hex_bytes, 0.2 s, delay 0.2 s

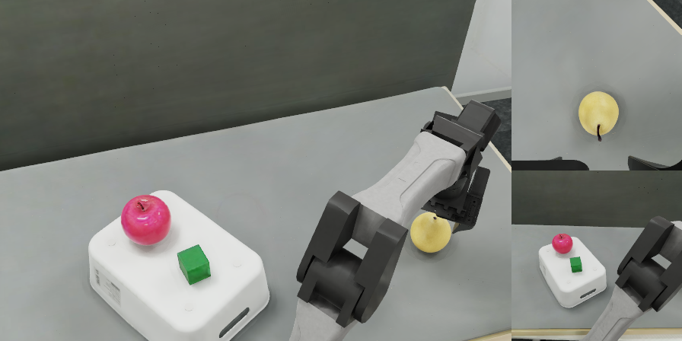R 292 845 678, 16 89 42, 92 1 -39, 74. Camera 961, 0 73 69, 100 0 0

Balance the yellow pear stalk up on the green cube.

7FC7FF8017F580B7FC001
